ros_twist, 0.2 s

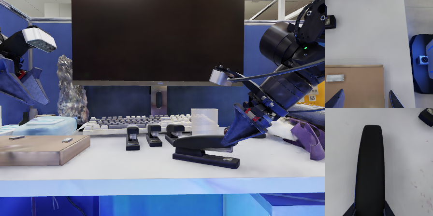R 346 -122 47, 36 59 -73, 86 -51 2, 27. L 359 228 115, 0 -70 -71, -100 -2 2, 46. Camera -32 -5 117, 100 1 -4, 1 -100 0

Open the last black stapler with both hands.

right_twist: {linear: {x: -0.019, y: 0.058, z: 0.000}, angular: {x: 0.00, y: 0.01, z: 0.49}}
right_gripper: {position: 0.000}
left_twist: {linear: {x: -0.003, y: -0.197, z: -0.038}, angular: {x: 0.00, y: 0.00, z: -0.21}}
left_gripper: {position: 0.046}
